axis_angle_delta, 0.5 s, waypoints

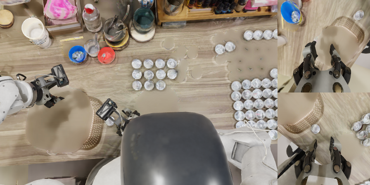R 242 95 64, 28 33 -90, 76 -65 0, 42. L 338 324 102, 19 -41 -89, -91 -42 0, 42. Camera 139 39 1342, 16 0 -99, -1 -100 0

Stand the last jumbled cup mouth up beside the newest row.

right position: -1.1 2.4 -0.6; rotation: 0.01 -0.16 0.99 2.1; gripper: 4.3
